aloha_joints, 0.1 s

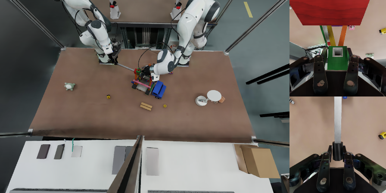R joints 43 -40 -1 -157 -1 126 -23, 269 -280 282, 9 8 -99, 91 -40 5, 24. L joints -59 14 19 -110 -60 121 -73, 386 -23 281, -29 -62 -73, 91 -42 -1, 40. Camera 877 25 1053, -31 0 -95, -2 100 0
[-1.036, 0.246, 0.332, -1.915, -1.051, 2.120, -1.280, 0.47, 0.743, -0.691, -0.012, -2.744, -0.012, 2.194, -0.401, 0.29]

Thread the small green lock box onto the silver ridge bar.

[-1.036, 0.246, 0.332, -1.915, -1.051, 2.120, -1.280, 0.00, 0.748, -0.702, -0.013, -2.748, -0.010, 2.187, -0.404, 0.00]
